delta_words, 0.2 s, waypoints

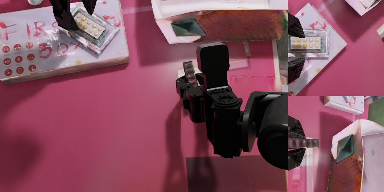R 104 795 308, -12 76 64, 98 1 17, 21. L -139 752 433, 11 99 -12, -55 -4 -84, 44. Camera 856, 0 95 32, 100 0 0

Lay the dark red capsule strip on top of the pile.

R left 36 up 7 away 13 ccw 7 close 10 L left 16 up 3 near 20 tipaway 0 open 1
